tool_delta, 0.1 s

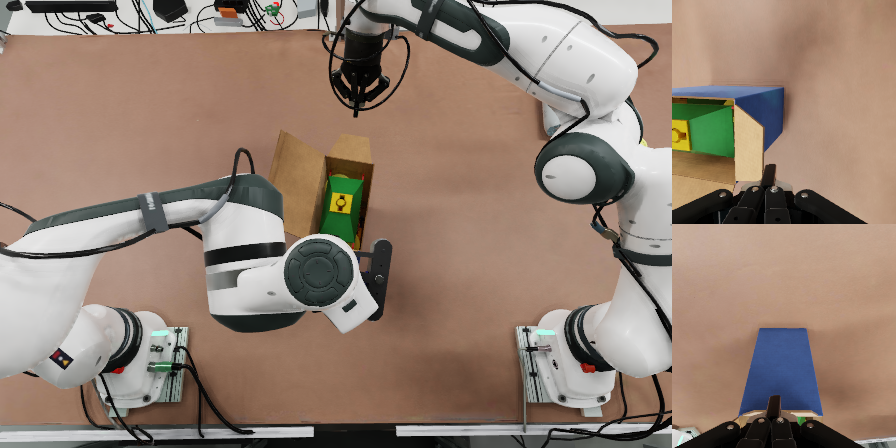R 35 743 546, -8 90 -43, 98 0 -18, 0. L -26 730 181, 0 97 24, -16 24 -96, 0. Camera 1039, -1 94 35, 100 1 0

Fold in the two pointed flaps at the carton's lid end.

R501501502499501501500 L497519509523506500501
